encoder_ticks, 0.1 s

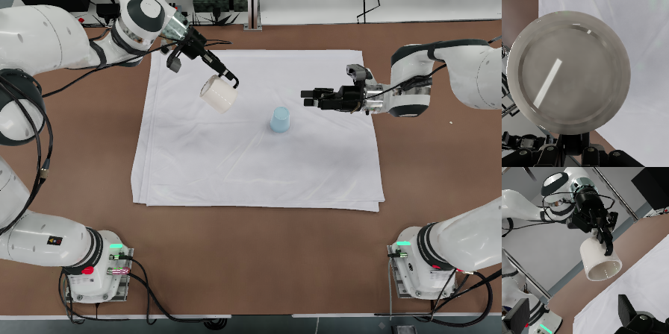R joints 23 7 -5 -144 108 101 -110, 415 -133 271, 4 100 -3, 76 -5 -65, 89. L joints -11 22 -18 -103 -51 116 -121, 508 86 266, -29 -72 -63, 76 23 -61, 18. Camera -110 17 1029, 37 1 -93, -1 -100 -1
2309,2126,1994,415,3279,3195,791,89,1926,2298,1848,879,1473,3370,674,18

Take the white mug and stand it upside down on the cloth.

2305,2100,1990,400,3261,3189,792,89,1854,2343,1864,950,1619,3406,635,0
